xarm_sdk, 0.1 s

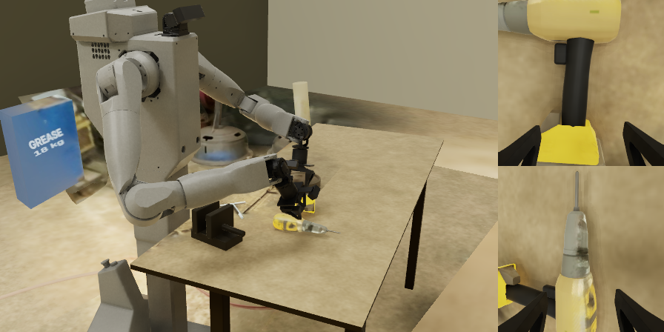R 565 -41 107, 33 43 -84, -5 -88 -47, 56. L 504 129 119, 1 -30 -95, -100 4 -2, 67. Camera 963 -1654 873, -32 88 -34, 94 34 0
right.set_servo_cartesian([564.5, -41.1, 106.9, -151.1, -15.4, -11.9])
right.set_gripper_position(526)
left.set_servo_cartesian([504.4, 128.8, 119.0, -178.5, -17.4, -92.7])
left.set_gripper_position(637)

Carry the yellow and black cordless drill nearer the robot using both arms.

right.set_servo_cartesian([571.2, -33.6, 108.8, -150.6, -15.8, -12.8])
right.set_gripper_position(536)
left.set_servo_cartesian([509.8, 125.1, 118.0, -179.2, -16.4, -94.5])
left.set_gripper_position(645)
